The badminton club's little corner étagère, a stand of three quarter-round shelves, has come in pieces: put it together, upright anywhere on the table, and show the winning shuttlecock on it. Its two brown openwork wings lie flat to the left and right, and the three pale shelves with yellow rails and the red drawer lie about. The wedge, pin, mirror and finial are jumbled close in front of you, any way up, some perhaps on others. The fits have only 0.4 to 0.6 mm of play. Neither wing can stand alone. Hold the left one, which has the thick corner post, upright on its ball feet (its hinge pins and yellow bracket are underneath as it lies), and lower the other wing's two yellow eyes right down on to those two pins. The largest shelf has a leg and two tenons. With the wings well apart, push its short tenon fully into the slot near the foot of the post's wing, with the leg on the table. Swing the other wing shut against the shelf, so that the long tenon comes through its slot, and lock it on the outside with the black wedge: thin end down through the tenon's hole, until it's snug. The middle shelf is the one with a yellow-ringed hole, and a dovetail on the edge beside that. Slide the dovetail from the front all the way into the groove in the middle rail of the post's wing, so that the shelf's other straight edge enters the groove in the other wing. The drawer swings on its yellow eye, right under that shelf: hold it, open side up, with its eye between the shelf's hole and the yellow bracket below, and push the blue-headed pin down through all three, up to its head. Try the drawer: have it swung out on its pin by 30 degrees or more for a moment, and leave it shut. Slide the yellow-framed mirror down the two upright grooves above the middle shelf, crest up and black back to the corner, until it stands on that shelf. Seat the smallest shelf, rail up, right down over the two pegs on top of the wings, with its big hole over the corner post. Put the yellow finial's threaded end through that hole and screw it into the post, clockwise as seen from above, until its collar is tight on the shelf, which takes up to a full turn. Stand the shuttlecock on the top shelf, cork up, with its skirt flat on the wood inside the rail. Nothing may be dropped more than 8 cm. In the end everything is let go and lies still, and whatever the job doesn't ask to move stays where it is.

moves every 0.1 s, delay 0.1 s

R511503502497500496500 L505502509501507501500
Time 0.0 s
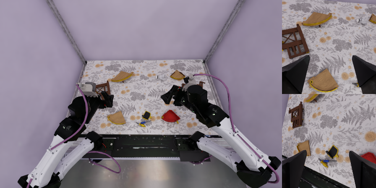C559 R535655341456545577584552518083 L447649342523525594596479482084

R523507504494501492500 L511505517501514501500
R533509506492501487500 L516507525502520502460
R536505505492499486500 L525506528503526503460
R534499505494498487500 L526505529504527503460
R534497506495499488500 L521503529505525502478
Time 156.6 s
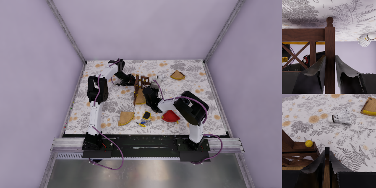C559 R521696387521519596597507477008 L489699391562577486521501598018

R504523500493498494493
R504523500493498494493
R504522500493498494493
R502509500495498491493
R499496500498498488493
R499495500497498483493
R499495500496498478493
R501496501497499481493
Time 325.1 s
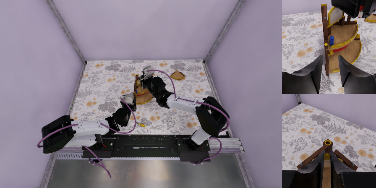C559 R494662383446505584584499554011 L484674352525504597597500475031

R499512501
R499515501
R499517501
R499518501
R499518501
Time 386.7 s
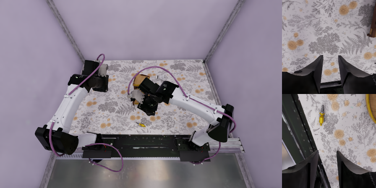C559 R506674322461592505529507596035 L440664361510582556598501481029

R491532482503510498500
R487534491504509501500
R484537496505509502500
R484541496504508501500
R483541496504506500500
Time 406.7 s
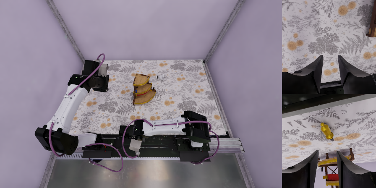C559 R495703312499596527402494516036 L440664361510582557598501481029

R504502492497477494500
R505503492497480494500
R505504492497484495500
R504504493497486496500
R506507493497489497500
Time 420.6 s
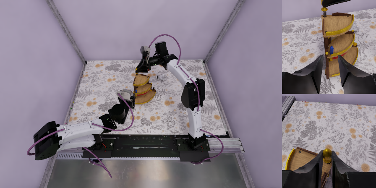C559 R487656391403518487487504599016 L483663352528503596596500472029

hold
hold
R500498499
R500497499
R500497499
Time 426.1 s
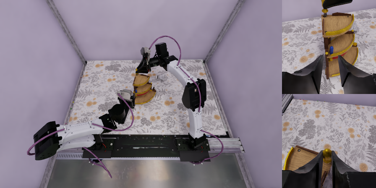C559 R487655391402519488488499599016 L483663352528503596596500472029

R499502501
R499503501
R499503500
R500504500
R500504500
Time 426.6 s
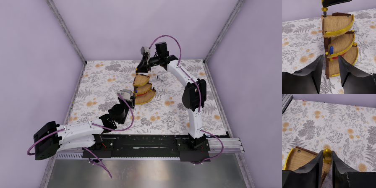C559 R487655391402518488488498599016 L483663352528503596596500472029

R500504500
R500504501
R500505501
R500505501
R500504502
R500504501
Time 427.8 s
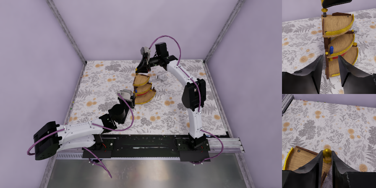C559 R487656391402518487487499599016 L483663352528503596596500472029

R501505501
R501506501
R501507501
R501507501
R501507501
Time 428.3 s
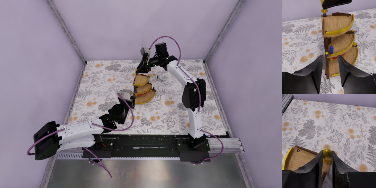C559 R487656391402518487487499599016 L483663352528503596596500472029

R501508501
R501507501
R501507501
R501507501
R500506501
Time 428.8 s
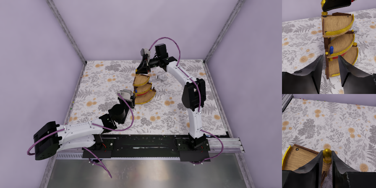C559 R487658391402518487487499599016 L483663352528503596596500472029

R501507500
R501506500
R501507500
R501506500
R501504500
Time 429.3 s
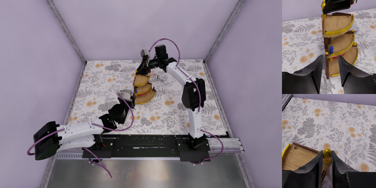C559 R487660391402518487487499599016 L483663352528503596596500472029

R501504500
R501505501
R501504500
R501504501
R501504500
R500500500500500500490
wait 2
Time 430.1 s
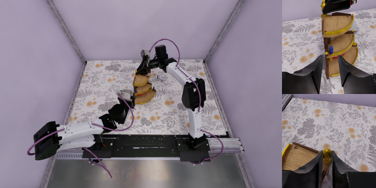C559 R487660391402517487486498599016 L483663352528503596596500472029

hold
L493513494496500500495
L487525489493499501495
L480537484490499501495
L482535485491498502500
L483539490492498501500
L486540493492497500500
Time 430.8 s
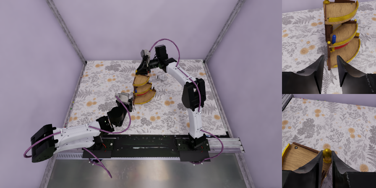C559 R487660391402517487486498599016 L479671348528510595596498472024

L492546502493498500500
L500544510495498499500
L506537515497498498500
L506531517498498497500
L506518515500499495500
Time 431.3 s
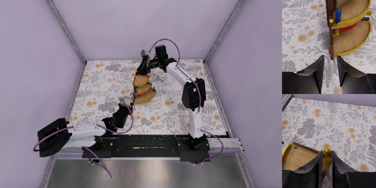C559 R487660391402517487486498599016 L479691350525522594596504473024

L506508516502499492500
L506509514501499493500
L505509513501499494500
L504503510501499494500
L504499510502499494500
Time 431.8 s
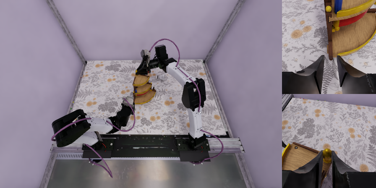C559 R487660391402517487486498599016 L481698353525524594596503473024

L503497510502498494500
L503499511502498495500
L503498510502498495500
L503495512502498495500
L504492513503498495500
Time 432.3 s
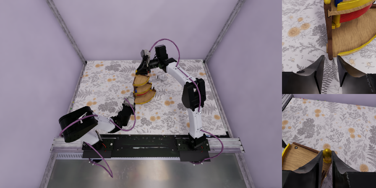C559 R487660391402517487486498599016 L481701354525525594596503474024

L503491515503498495500
L503492513502499495500
L502492511502499496500
L501493509502499496500
L500494507502499497500
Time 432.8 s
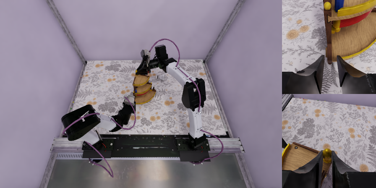C559 R487660391402517487486498599016 L482700357525524594597501474024

L500494506502499497500
L500493506502499497500
L500494506502499497500
L501495504
L502496502
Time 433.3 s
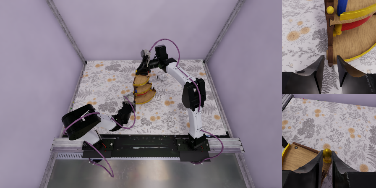C559 R487660391402517487486498599016 L482699358524523594597500475024

L501498501
hold
hold
hold
hold
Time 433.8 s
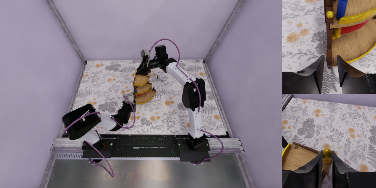C559 R487660391402517487486498599016 L482699359525522594597499475024

L501501506
L503502511
L503501511
L504502510
L503502509
L503503510
L502502507
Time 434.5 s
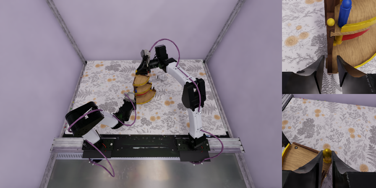C559 R487660391402517487486498599016 L483700363524522594597498476024

L503501506
L503500506501500501500
L502501507
L501502507
L501501507
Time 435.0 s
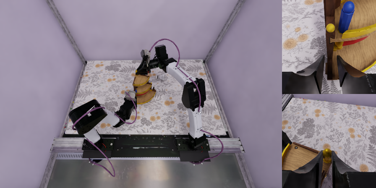C559 R487660391402517487486498599016 L484701366524522595597499476024

L501500505
L501499503
hold
hold
L500500500500500500476
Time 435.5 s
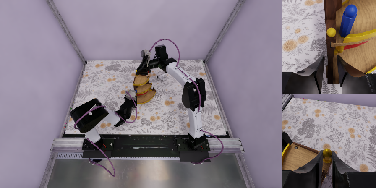C559 R487660391402517487486498599016 L484701367523522595597499476024

L500500500500500500476
L500500500500500500485
L500500500500500500491
L500500500500500500491
L499500500500500500491
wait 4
R499500502498502499490
R499500504496505497490
R498499506497508498490
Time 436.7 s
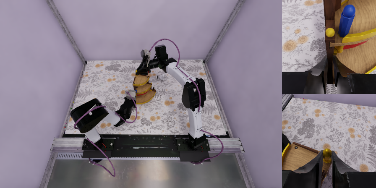C559 R487660391402517487487498599016 L484701367524522595597500476010

R498497507498511499490
R499497507500514500490
R499497507501518501490
R500497508501520501490
R501497508500522502490
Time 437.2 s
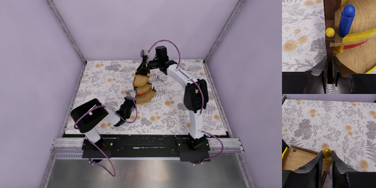C559 R486660392402519500500500600016 L484701367524522595597500476010

R501498509499523502490
R501499508499524502490
R502499508499524502490
R502500508499524501490
R503500508499524501490
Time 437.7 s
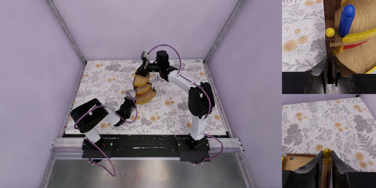C559 R487660392405519523524500597016 L484701367524522595597500476010

R503500507499524502490
R504500507500524502490
R505501507500524502490
R505501507499524502490
R506501506499524502490
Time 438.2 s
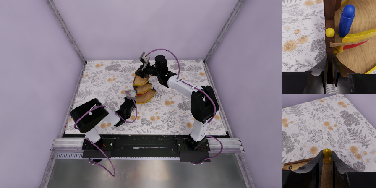C559 R487660393413519546547500588016 L484701367524522595597500476010

R506501506499525502490
R507502506499525502490
R508502505499525503490
R508502505499524503490
R509502505500524503490
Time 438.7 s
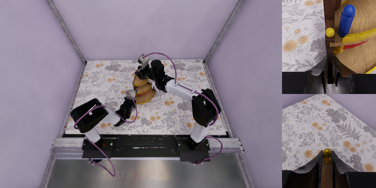C559 R487660393428520566567499574016 L484701367524522595597499476010

R509502504499524503490
R509502504499524503490
R510503503499524503490
R510503503499524503490
R510503503499524503490
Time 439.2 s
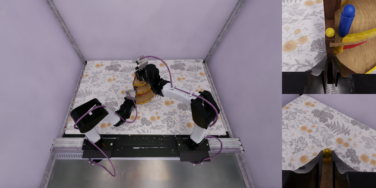C559 R487660393446520582584499555016 L484701367524522594597500475010

R509503503499524503490
R508503503499524502490
R507503502499524502490
R507504502499523502490
R507504501499523502490
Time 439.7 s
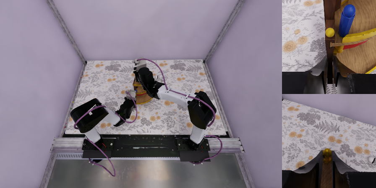C559 R488660393468519593595499533016 L484701367525522594597500475010

R507504501499523502490
R505504501499521501490
R504503500499519501490
R502503500500516501490
R501502500500513502490
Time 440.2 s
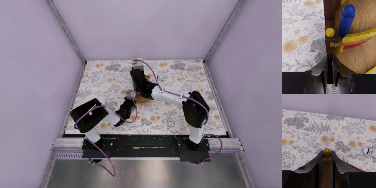C559 R489660394489519598599499512016 L484701367525522594597500475010

R501502500500509502490
R501502500500506502490
R500502500500504502490
R500502500500503501490
R500502499
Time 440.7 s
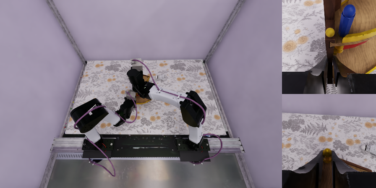C559 R489660394495519598600500505016 L484701367524522594597500475010

R500502499
R500502500
hold
hold
R499502500
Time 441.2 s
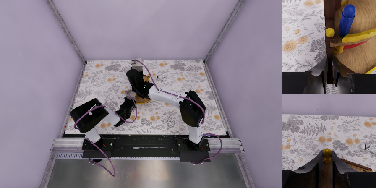C559 R489660394497519598600501503016 L484701367524522594597500475010

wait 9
R500501500500500500525
R500500500500500500525
R500500500500500500523
R499492501
R500492502501498502500
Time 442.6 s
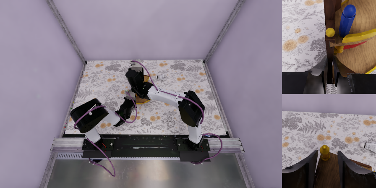C559 R489663393497520598600499503039 L484701367524522595597498476010

R499492503501496502500
R498492502500492502500
R497492502499489502500
R496492500498484502500
R498490500498482502500
R500485500498479502500
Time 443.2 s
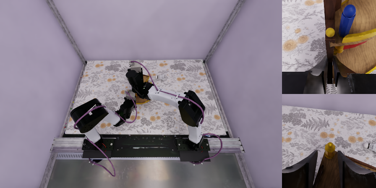C559 R487664393487524596599498514039 L484701367523522595597498476010

R499485500497476502500
R498486499497474501500
R498486497497473500500
R498485496497472500500
R498484495498472499500
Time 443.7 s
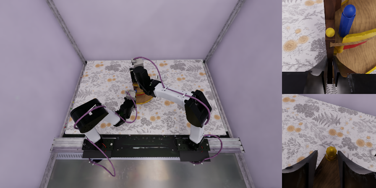C559 R486665393463531588592499539039 L484701367524522595597500476010

R500483494500472500500
R501482494501472500500
R502482493503472500500
R502482492503472501500
R503482491504472501500
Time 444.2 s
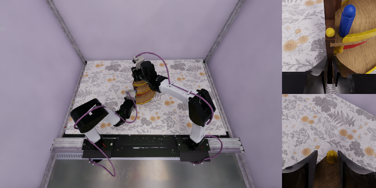C559 R485665393439534572577501564040 L484701367524522595597500476010

R503483491504472501500
R504484491504472501500
R503485491504472500500
R502486491503472500500
R501488491503472501500
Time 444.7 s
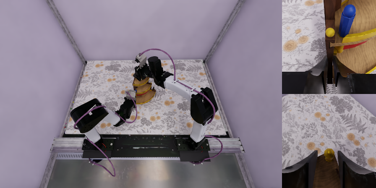C559 R486663392422534552556502583040 L484701367524522595597500476010

R499490493503471502500
R499491493503471502500
R500492492503471502500
R501493491503471502500
R503494491502472502500
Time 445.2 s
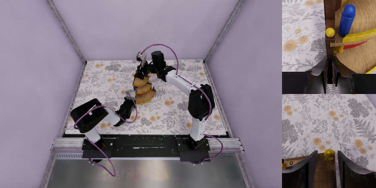C559 R485663392410534527530502595040 L484701367524522595597500476010

R504494491501473502500
R505494493501476502500
R506494494501479502500
R506493496502483503500
R505492498502486503500
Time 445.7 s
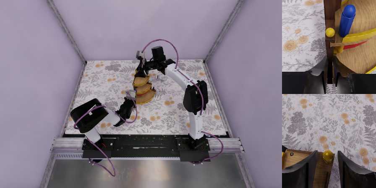C559 R485663392406534505506502600040 L484701367524522595597500476010

R505492498502490503500
R504491498502493503500
R504490498503495504500
R503485498504495505500
R502485499503496505500
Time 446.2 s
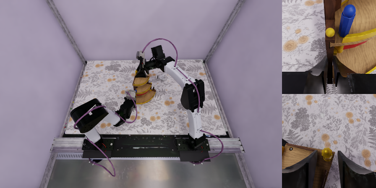C559 R486665391406535499500503600040 L484701367524522595597500476010

R503485499503496505500
R502485499502497504500
R501486501504498504500
R500488502504499503500
R500493502503500502500
